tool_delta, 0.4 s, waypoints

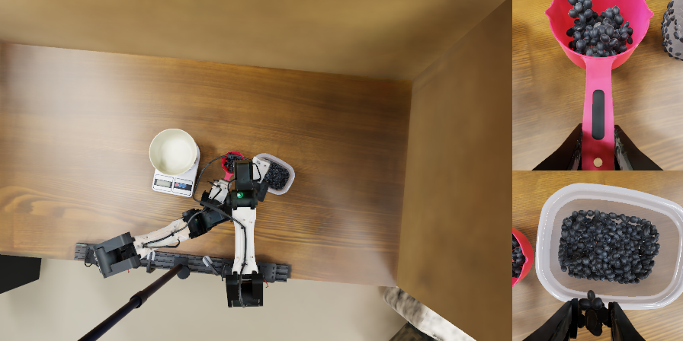R 8 1227 51, 26 93 25, 92 -16 -37, 20. L -123 1303 28, 24 75 62, 93 2 -38, 20. Camera 1342, 0 100 7, 100 0 0

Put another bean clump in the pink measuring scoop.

R528433498517488517499 L500500500500500500480
